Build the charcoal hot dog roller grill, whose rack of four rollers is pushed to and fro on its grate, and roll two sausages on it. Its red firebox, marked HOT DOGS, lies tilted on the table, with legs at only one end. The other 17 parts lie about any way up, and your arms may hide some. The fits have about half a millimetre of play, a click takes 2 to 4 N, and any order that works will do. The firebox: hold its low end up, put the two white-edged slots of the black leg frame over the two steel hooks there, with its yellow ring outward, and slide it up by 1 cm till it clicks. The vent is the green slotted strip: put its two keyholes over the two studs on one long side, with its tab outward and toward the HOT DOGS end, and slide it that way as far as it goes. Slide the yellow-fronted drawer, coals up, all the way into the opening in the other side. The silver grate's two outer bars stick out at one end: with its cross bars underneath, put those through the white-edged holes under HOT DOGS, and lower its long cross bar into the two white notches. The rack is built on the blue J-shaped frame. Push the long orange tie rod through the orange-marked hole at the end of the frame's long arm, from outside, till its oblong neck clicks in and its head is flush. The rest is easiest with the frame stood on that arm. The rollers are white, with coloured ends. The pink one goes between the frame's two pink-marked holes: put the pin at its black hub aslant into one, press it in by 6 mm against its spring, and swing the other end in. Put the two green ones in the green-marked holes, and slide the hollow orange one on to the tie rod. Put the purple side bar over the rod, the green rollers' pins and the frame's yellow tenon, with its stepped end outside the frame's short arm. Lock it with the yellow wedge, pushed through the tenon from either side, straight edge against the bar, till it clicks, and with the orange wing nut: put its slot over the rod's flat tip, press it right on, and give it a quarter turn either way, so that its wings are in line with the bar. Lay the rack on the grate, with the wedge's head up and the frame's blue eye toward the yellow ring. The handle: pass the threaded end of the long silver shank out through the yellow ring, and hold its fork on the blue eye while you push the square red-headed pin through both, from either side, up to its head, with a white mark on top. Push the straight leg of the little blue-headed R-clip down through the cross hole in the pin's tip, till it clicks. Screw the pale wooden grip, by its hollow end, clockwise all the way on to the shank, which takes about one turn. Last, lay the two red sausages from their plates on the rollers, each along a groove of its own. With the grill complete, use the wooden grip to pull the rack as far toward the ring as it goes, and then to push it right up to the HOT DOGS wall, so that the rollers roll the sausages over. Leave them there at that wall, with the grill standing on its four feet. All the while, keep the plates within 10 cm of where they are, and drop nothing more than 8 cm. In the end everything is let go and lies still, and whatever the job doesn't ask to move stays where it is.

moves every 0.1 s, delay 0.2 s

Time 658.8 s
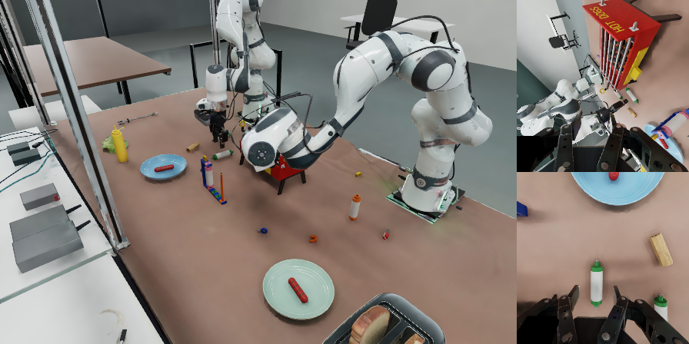C534 R455686586498600502444497583058e479541669 L494633514490530595461587468048e605559473

R497527493
R497523493
R498521493
R498520493
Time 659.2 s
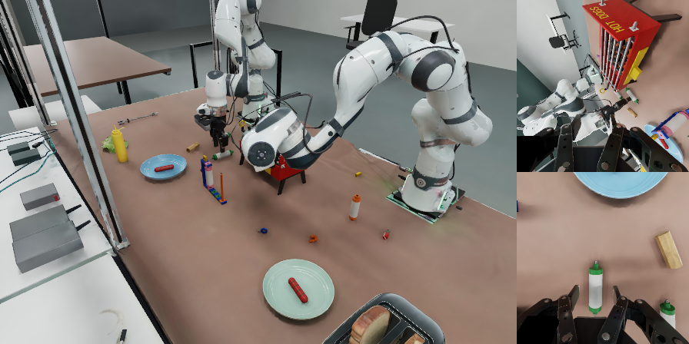C534 R455692587499600502444498583058e477543666 L494633514490530595461587468048e605559473

R498519493
R498519493
R498520493
R498518492
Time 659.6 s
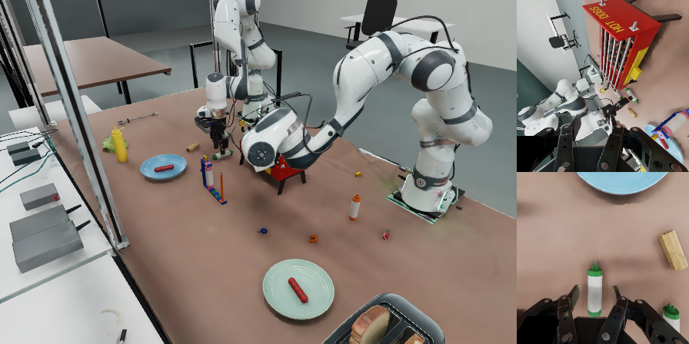C534 R455694587499600502443498582058e476544664 L494633514490530595461587468048e605559473

R498517492
R498515492
R498513492
R498512491
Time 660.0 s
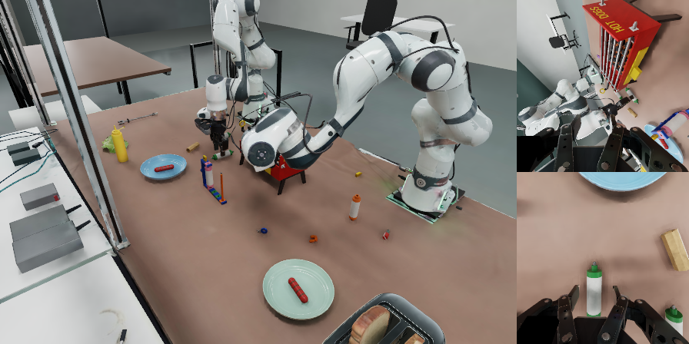C534 R455696587499600502444498583058e475545663 L494633514490530595461587468048e605559473

R498512491
R498512491
R498512491
R498512491
R498511492
R498509493
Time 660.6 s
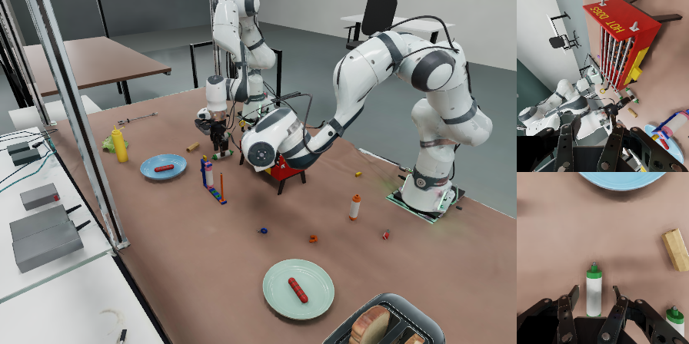C534 R455697587499600501444498583058e475545663 L494633514491530595461587468048e605559473

R498505495
R499501497
R499499498
R499498499
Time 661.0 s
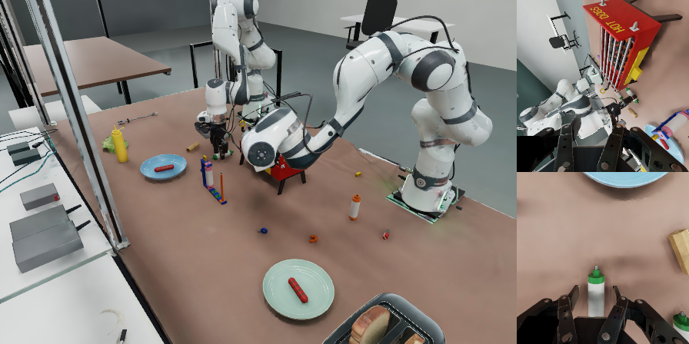C534 R454700585499600502445498583058e474547660 L494633514491530595461587469048e605559473

R499498499
R499498499
R499498499
R500498499
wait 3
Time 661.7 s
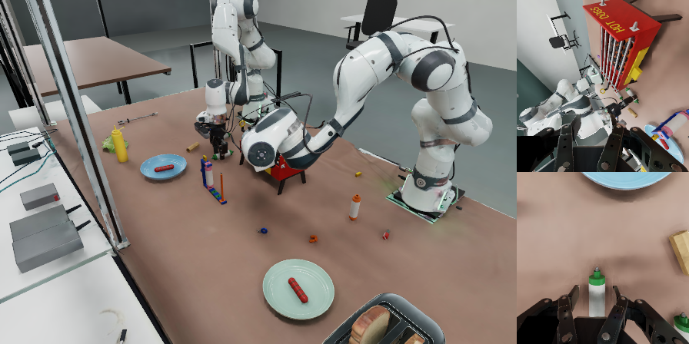C534 R454700585499600501445498583058e474547660 L494633514491530595461587469048e605559473

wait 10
R500498501
R500498502
R500498502
R500498502
R500498502
R500498502
R500498502
R500498502
R500498502
R500498502
R500498501
R500498501
hold
hold
R500500501500500499460
R500500501500500499460
R500500501499500499460
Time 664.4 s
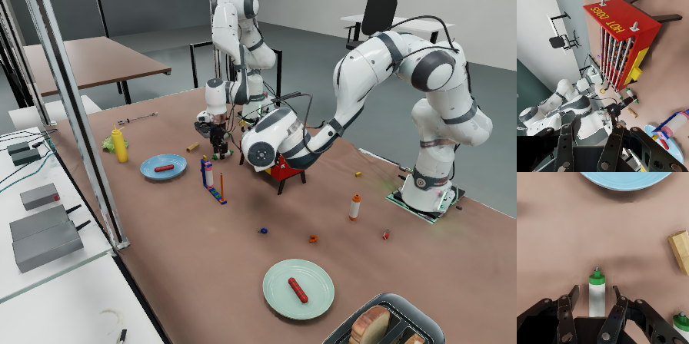C534 R454699585499600501445498583057e474547660 L494633514491530595462587468048e605559473

R500500501499500499460
R500500501499500499473
R500500501499500499473
R500500501499500499473
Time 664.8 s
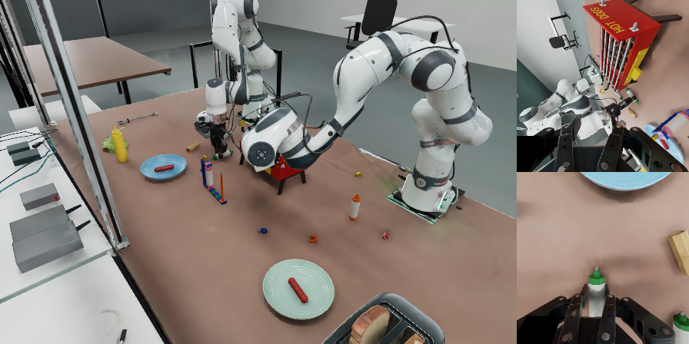C534 R454699585499600502445498583028e474547660 L494633514491530595462587468048e605559473

hold
hold
hold
R503500499
R503500499
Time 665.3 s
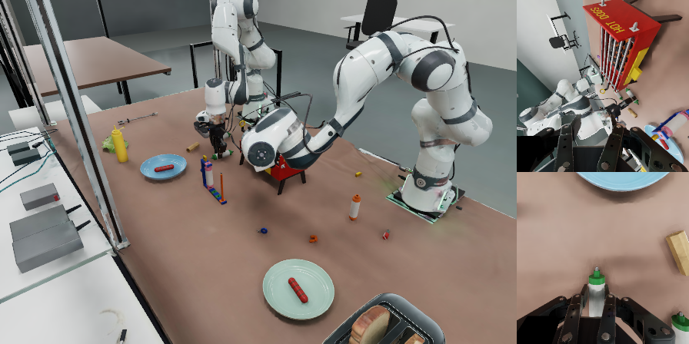C534 R453699585499600502445498584027e474547660 L494633514491530595462587468048e605559473

R503500499
R502500499
R502500499
R502500499
R502500499
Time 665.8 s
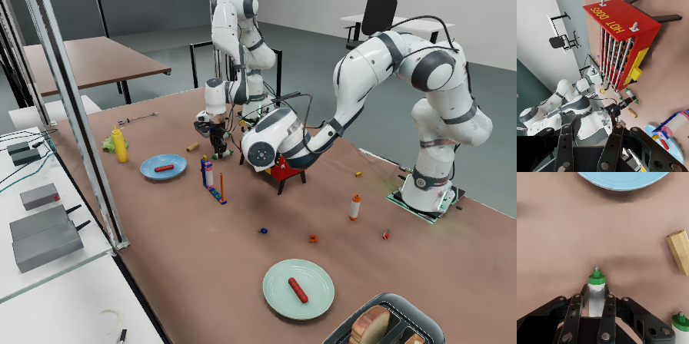C534 R454699585499600501445499583027e474547660 L494633514491530595462587468048e605559473

R502500499
hold
hold
hold
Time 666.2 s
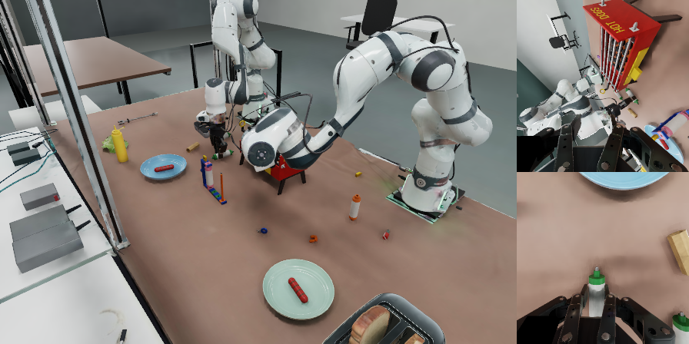C534 R454699585499600501445499583027e474547661 L494633514491530595462587468048e605559473

hold
hold
R499488499
R499477499500501500490 L501500500
R498468498501505500490
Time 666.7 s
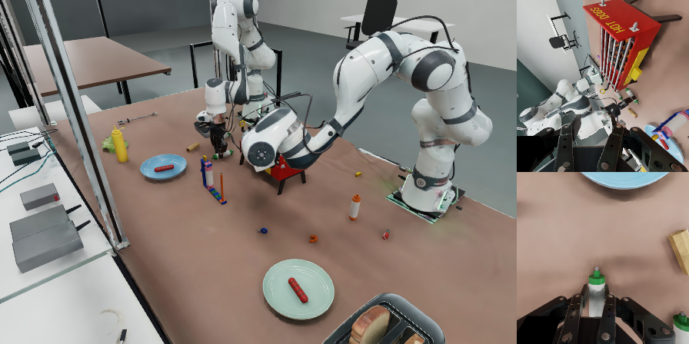C534 R454699585500600501445499583027e474546661 L494633514491530595462587468048e605559473

R497463499503509499490
R497462498504516497490
R497464495504521496490
R498467491505525495490
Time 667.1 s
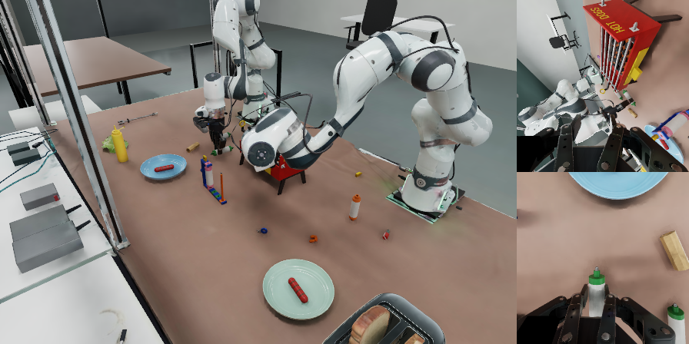C534 R454692584501600500449500586027e476544665 L494633514491530595462587468048e605559473

R499469488505527494490
R502468486505528493490
R503467485506528493490
R506464484506528492490
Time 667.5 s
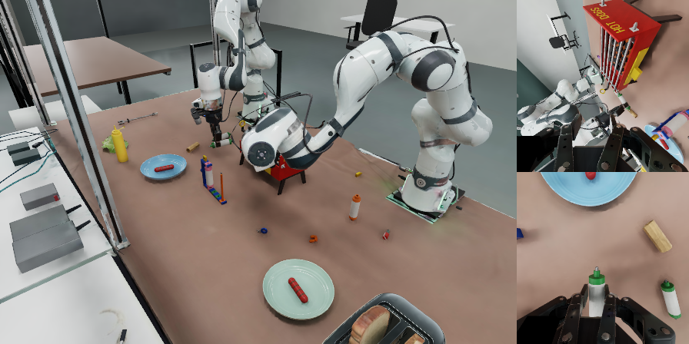C534 R454682583507600502469500595027e478541670 L494633514491530595461587468048e605559473

R508462484506528491490
R511459483506528490490
R512457484507527489490
R514456484507526489490
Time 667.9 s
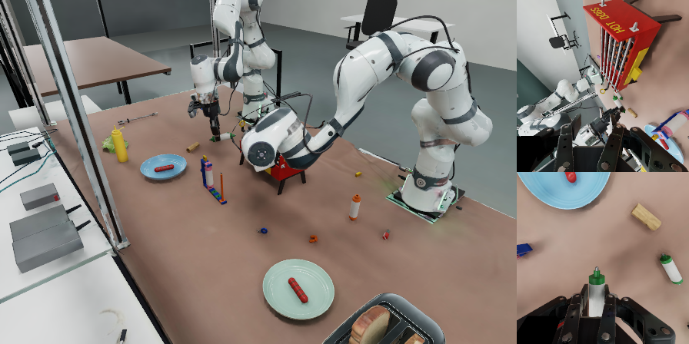C534 R456672580517599503495498600027e479539672 L494633514491530595461587468048e605559473

R516455484507525489490
R512465487506520492490
R513465488507518491490
R514463488507518490490
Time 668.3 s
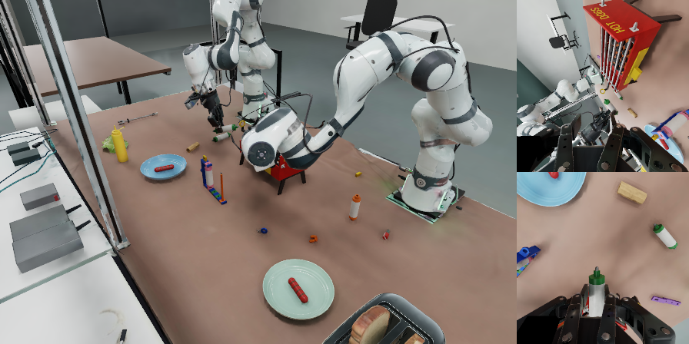C534 R461659576528596502518493598027e480538674 L494633514491530595461587468048e605559473

R514465489507517490490
R515462487507517490490
R518460487508518489490
R516464488507516490490
